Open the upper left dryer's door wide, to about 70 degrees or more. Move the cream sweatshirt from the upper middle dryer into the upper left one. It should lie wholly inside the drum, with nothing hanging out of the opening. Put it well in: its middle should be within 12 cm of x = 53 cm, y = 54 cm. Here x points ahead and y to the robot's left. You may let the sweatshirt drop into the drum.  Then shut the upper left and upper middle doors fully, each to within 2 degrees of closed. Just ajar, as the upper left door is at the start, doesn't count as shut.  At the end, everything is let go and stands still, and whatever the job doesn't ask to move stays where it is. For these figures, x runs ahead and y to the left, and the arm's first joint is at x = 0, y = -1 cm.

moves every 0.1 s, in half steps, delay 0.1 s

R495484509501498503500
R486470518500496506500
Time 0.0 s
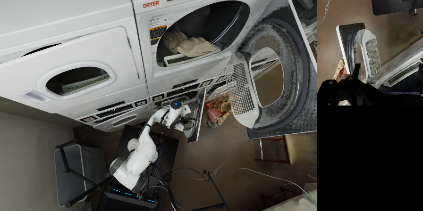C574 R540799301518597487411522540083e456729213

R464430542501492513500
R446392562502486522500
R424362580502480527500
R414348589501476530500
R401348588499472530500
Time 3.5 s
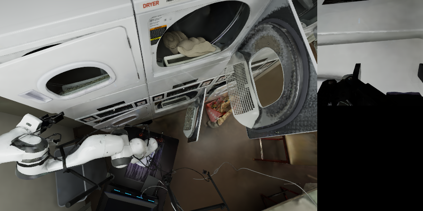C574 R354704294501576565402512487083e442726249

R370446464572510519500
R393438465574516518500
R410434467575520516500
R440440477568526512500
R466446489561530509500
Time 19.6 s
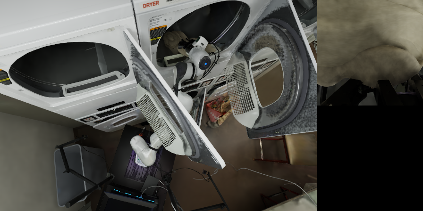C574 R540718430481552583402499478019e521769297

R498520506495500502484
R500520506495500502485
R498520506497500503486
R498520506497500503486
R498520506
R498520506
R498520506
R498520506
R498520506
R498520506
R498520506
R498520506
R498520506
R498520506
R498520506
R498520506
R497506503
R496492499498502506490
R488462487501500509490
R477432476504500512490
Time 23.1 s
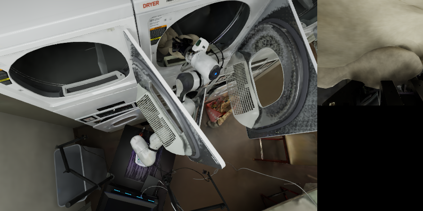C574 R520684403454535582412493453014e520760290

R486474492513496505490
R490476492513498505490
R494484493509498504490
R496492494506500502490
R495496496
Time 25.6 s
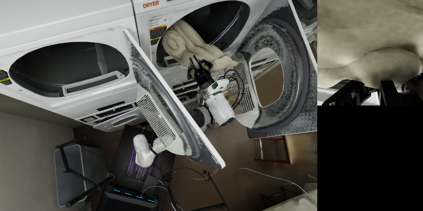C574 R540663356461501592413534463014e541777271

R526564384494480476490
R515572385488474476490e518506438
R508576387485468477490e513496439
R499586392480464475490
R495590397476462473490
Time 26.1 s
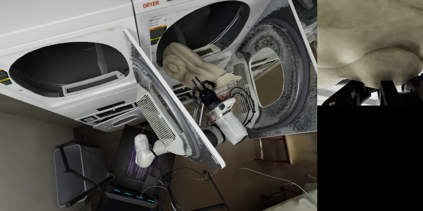C574 R543675332449510585424540449014e545781261

R487598422472460472490
R480602447468460472490
R476614495457466473490
R473622530449470471490
R475626570442480473490
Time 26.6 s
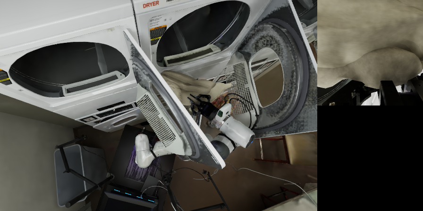C574 R540697319435535568442535426014e546781256

R480628591439488474490e479448522
R488628603439498476490e479452522
R497630602439506476490
R516634596439518476490
R529638595437530475490
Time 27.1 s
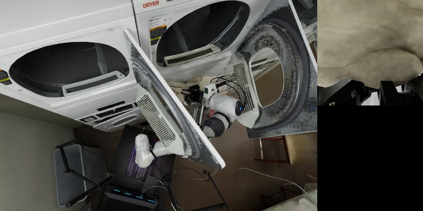C574 R535723337440565545449511415014e544778261

R551636584440544477490
R564632572445552476490
R582616547455562478490e505490465
R596602524462570481490e511496444
R609578502473576481490
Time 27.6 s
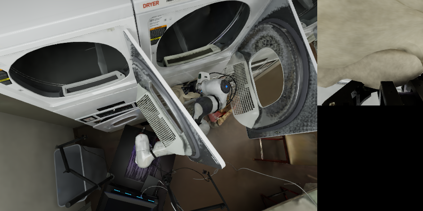C574 R542749355456583534428490431014e544779263

R617562486482580480490
R614546478489582479490
R608540478495580479490e511508399
R598536480500578478490e508510396
R594538479502578477490
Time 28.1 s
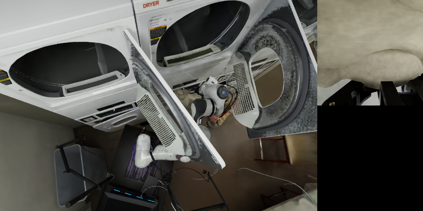C574 R562758354481589542404492475014e546781250

R585538480504576474490
R577536483505572470490
R560536489505560472490e491496419
R549536495503552471490e486488426
R540530492501538477490
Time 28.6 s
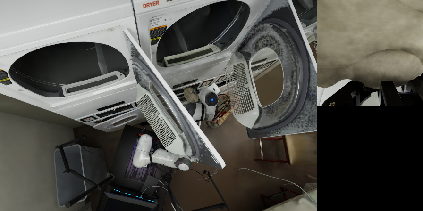C574 R575763353512587548402504518014e547783236

R535522488496530477490
R528508487494520483490
R526500489495514485490e487470478
R526496489494512487490e488470482
R527496487494510489490
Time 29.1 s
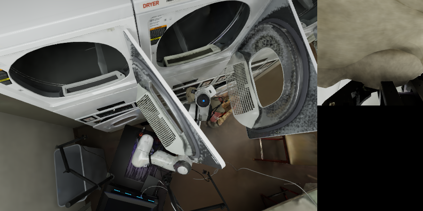C574 R577767354522585548405508529014e546784230

R525496486492510488490
R525496486493508491490
R521494489493508491490
R516494493496506494490
R510496497
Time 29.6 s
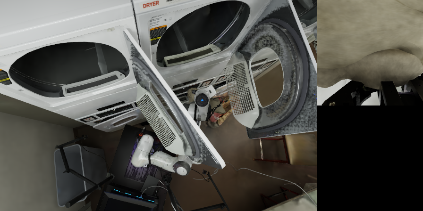C574 R579767352527585545406512532014e545781228

R506498500
R504500501
R503500503
hold
hold
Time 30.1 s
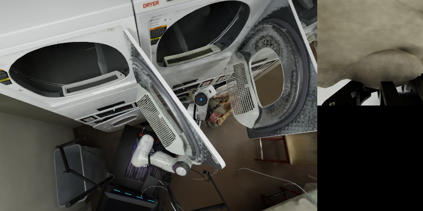C574 R580767352529585544407514534014e545779227

hold
R497500503
R497500503
R497500503
R497500503
R497500503
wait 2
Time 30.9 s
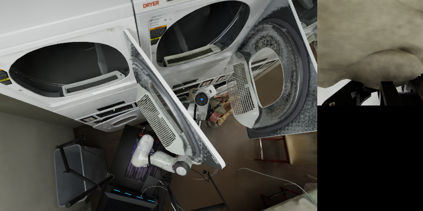C574 R580766352529585544407514534014e545780228

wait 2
R503506499500504496490
R506512502501508492490
R512530509504522480490
R514548518505534470490e488488465
R500576528509544456490e482484452
R485594528510548446490
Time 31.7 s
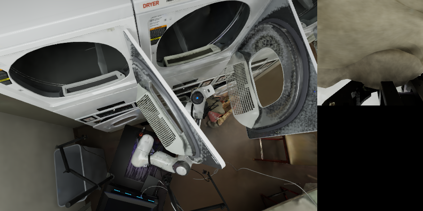C574 R583769355539582542412520543014e545780227

R452600518514546441490
R423600511521542440490
R396576487529538447490
R380552466535536454490e457434445
R368512431544538464490e452430436
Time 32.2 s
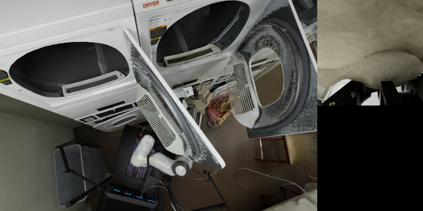C574 R572786362570560538434535567014e543779223

R365482405551540468490
R366452388553540475490
R366434381554536478490
R365428385548526487490
R363430389542518493490e466468461
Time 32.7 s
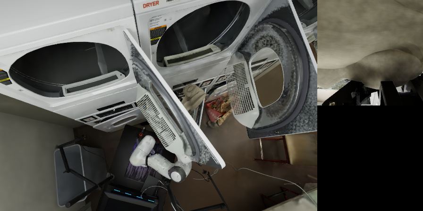C574 R545781350584539538452517586014e538772216

R364432391533508498490e473480464
R365434394527502502490
R369438395517494505490
R368440397512486507490
R368442397505478508490e505516493
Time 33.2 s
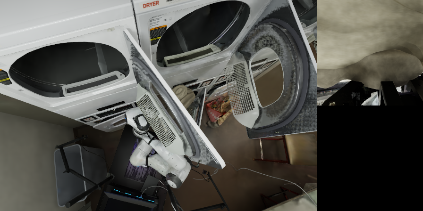C574 R516766334583532546451501587014e535768213

R371444396500474511490e506514496
R378440394493470508490
R384432397487466506490
R385422399482462502490
R386416402479460498490
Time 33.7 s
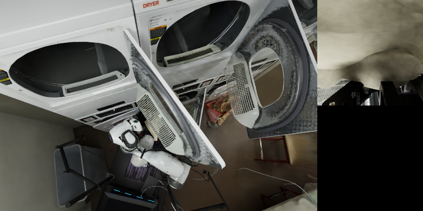C574 R489754316568537563433497574014e535768213

R387408404478458496490e480454514
R386402406478460491490e465436508
R386392413479462488490
R384386418480464486490
R380378428482466485490
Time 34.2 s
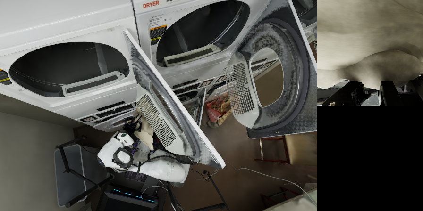C574 R466737298546542578413503550014e534764216

R380374434487468484490
R381366441491472486490e410398495
R384362446495476485490e401402489
R387354458501482487490
R391348466506488490490
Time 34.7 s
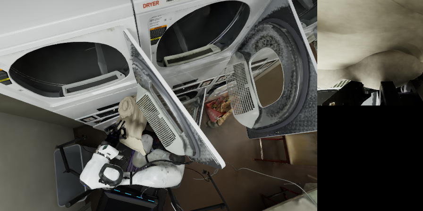C574 R445714285529540587404510528014e523749218

R395342483512496492490
R397332494520500493490
R402334515524506494490e361428482
R405338529523508496490e359434488
R419362542520510499490
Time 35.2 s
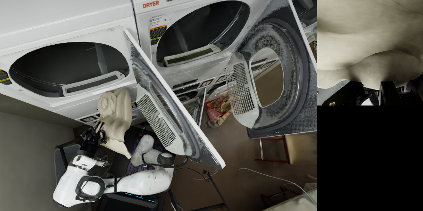C574 R425688280523529593403509521014e505736216

R434380549515508499490
R454412546509508499490
R472434538506506500490
R490454526504506500490
R502464516505506498490
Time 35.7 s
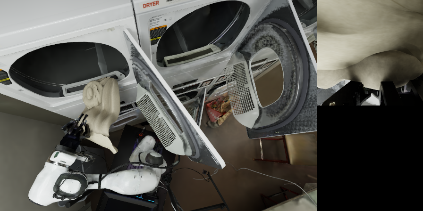C574 R412673287524523594403506523014e490729217

R509472510503506497490
R514474508503506497490
R514476508503506497490
R515478510504506495490
R512484509503506497490
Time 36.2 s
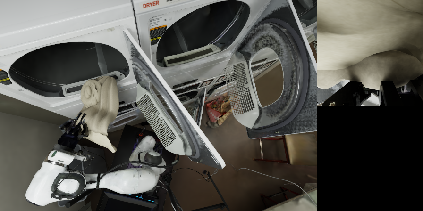C574 R412670287524523594403506523014e488729218

R506490507
R500494504
hold
hold
hold
